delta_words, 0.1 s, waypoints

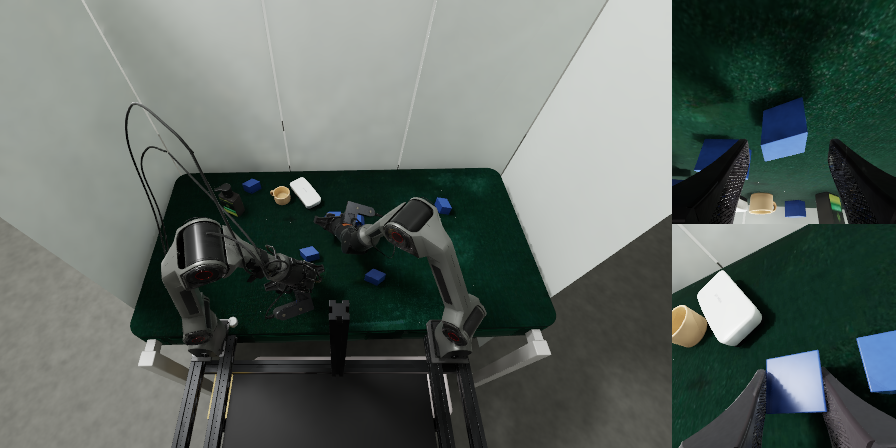R -5 899 625, -26 58 77, 91 41 0, 38. L -121 884 404, -18 90 39, -93 -3 -36, 61. Camera 941, 0 83 56, 100 0 0

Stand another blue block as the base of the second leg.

R left 4 down 10 away 10 tipleft 1 close 11 L right 2 down 24 away 10 ccw 1 tipright 2 close 2
